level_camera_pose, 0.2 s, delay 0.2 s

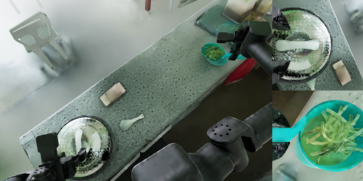R 581 855 569, 19 98 10, 21 -14 97, 31. L -251 702 9, -9 93 36, 97 0 23, 65. Camera 1010, 0 93 37, 100 0 0
R645714392519598510521486597031 L437675252491593536597500523065

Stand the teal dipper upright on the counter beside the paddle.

R629713382517597515499485599000
